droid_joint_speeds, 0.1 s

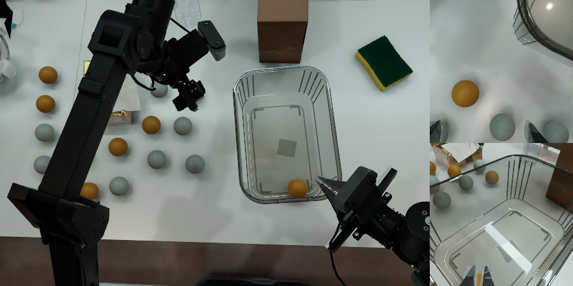R joints 22 59 20 15 -25 -13, 268 -114 135, 60 71 -37, 77 -64 3, 6. L joints -16 129 131 -79 16 43, 452 123 138, 9 -32 -94, -87 -48 8, 58. Camera 150 9 845, 25 9 -96, 3 -100 -8

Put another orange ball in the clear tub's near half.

[-0.03, 0.02, 0.02, -0.03, -0.06, -0.06, 0.93, 0.03, -0.03, -0.50, 0.50, -0.21, -0.32, 0.32]
